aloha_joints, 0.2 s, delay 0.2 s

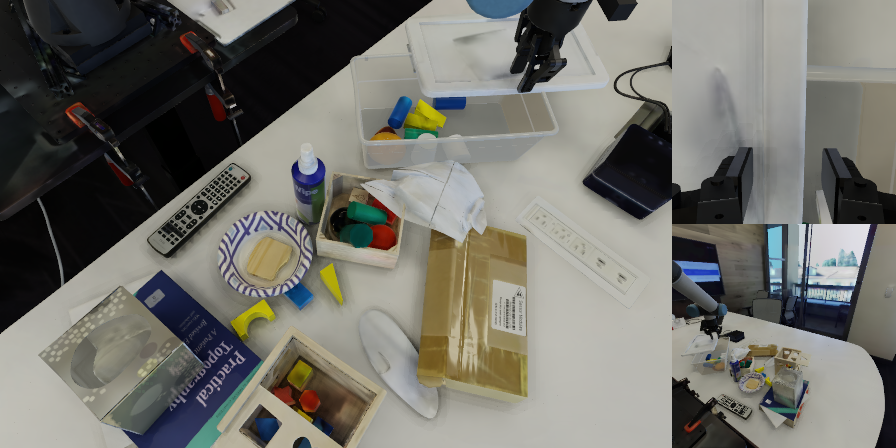R joints -155 -43 83 -130 -90 -22, 586 428 150, 0 1 -100, 74 -68 0, 36. Camera 716 -191 670, -30 34 -89, 74 67 1
[-2.698, -0.751, 1.451, -2.277, -1.565, -0.383, 0.42]

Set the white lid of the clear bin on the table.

[-2.694, -0.735, 1.448, -2.287, -1.565, -0.381, 0.42]
